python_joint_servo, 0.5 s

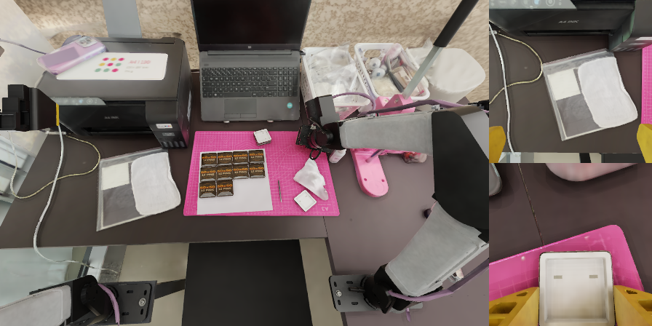R joints 14 114 62 -7 17 27, 440 -251 15, 54 -17 -82, -30 -95 0, 49. L joints 13 78 97 -81 5 11, 285 358 313, 47 2 -88, 2 -100 -1, 94. Camera 56 0 562, 48 -3 -88, -3 -100 2
right.servo_j([0.246, 1.991, 1.074, -0.126, 0.303, 0.468])
right.gripper.move(0.049)
left.servo_j([0.219, 1.362, 1.690, -1.416, 0.087, 0.183])
left.gripper.move(0.094)

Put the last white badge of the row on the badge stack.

right.servo_j([0.246, 1.882, 1.196, -0.365, 0.300, 0.467])
right.gripper.move(0.046)
